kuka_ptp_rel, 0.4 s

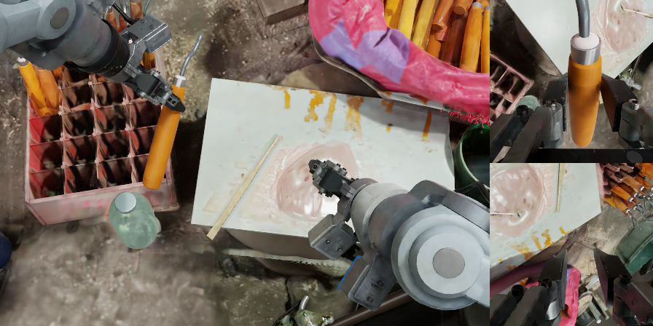R joints 4 39 -52 124 -45 -7 -56, 481 -21 446, 59 40 -70, 8 83 55, 25. L joints -56 -44 112 -85 -112 42 20, 556 207 423, 17 -42 -89, -51 -81 29, 27. Camera 107 9 1203, 43 9 -90, 20 -98 0

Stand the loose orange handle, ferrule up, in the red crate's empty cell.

R: PTP_REL {A1 0.00, A2 -0.02, A3 0.11, A4 -0.01, A5 0.05, A6 0.06, A7 -0.05}
R: GRIP(26.2)
L: PTP_REL {A1 -4.39, A2 8.28, A3 7.07, A4 -10.22, A5 -9.16, A6 -20.39, A7 -27.70}
L: GRIP(16.9)
